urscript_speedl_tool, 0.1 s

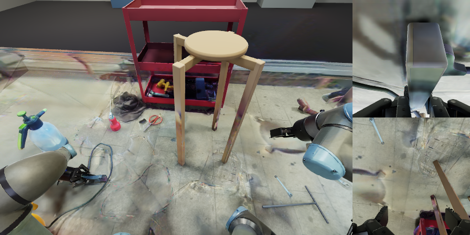R 422 532 401, 0 87 49, -100 0 -1, 88. L -513 919 395, 78 62 6, -8 0 100, 25. Camera 948, -2 72 69, 100 2 0

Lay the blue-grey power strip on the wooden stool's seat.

speedl(in_tool([0.000, 0.000, 0.000, 0.00, 0.00, 0.00]), a=5) # right
rq_move(0) # right
speedl(in_tool([0.000, 0.000, 0.000, 0.00, 0.00, 0.00]), a=5) # left
rq_move(255) # left
